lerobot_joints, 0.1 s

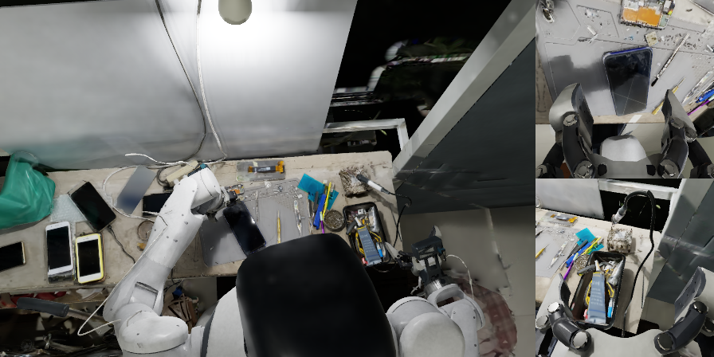R joints -157 -82 130 -132 -64 -36 -2, 247 -347 202, 93 24 -27, 26 -97 2, 126. L joints 71 -68 -57 -94 46 53 -87, 391 144 80, 6 -21 -98, 37 -90 22, 84. Camera 33 38 1364, 32 -2 -95, -8 -100 -1
{"right_j1.pos": -157.2, "right_j2.pos": -82.5, "right_j3.pos": 129.5, "right_j4.pos": -131.6, "right_j5.pos": -64.3, "right_j6.pos": -35.7, "right_j7.pos": -1.5, "right_grip.pos": 100, "left_j1.pos": 70.7, "left_j2.pos": -68.0, "left_j3.pos": -57.4, "left_j4.pos": -93.9, "left_j5.pos": 46.1, "left_j6.pos": 52.7, "left_j7.pos": -86.7, "left_grip.pos": 67}

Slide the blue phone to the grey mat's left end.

{"right_j1.pos": -157.2, "right_j2.pos": -82.5, "right_j3.pos": 129.5, "right_j4.pos": -131.6, "right_j5.pos": -64.3, "right_j6.pos": -35.7, "right_j7.pos": -1.5, "right_grip.pos": 100, "left_j1.pos": 67.2, "left_j2.pos": -67.8, "left_j3.pos": -53.2, "left_j4.pos": -90.8, "left_j5.pos": 42.1, "left_j6.pos": 55.3, "left_j7.pos": -85.1, "left_grip.pos": 67}
